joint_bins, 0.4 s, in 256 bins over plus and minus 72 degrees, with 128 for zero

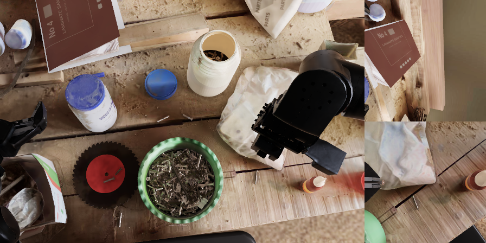R joints -86 -48 94 -110 53 -78 43, 343 -177 129, 4 2 -100, -81 59 -2, 3. L joints 0 10 25 -145 -1 71 -46, 462 317 282, 92 -30 -27, -30 -95 3, 107. Camera 191 23 898, 29 -3 -96, -10 -99 0

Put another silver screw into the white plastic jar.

111 144 138 163 93 145 147 0 128 128 128 128 128 128 128 255
